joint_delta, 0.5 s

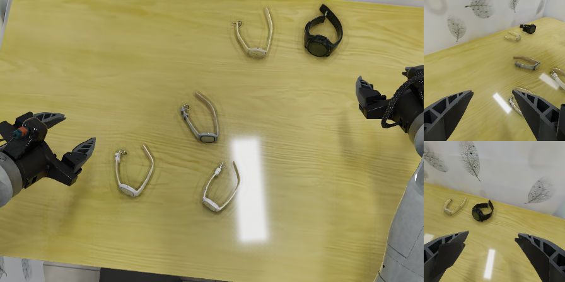R joints -93 -82 118 -119 -27 53 61, 455 -310 137, 77 19 -60, 25 -97 1, 79. L joints 117 -64 -113 -133 1 50 -55, 349 223 133, 62 -43 -66, -58 -81 -2, 62. Camera 89 -16 988, 28 1 -96, 2 -100 0

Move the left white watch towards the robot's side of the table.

L455577552527497503451499
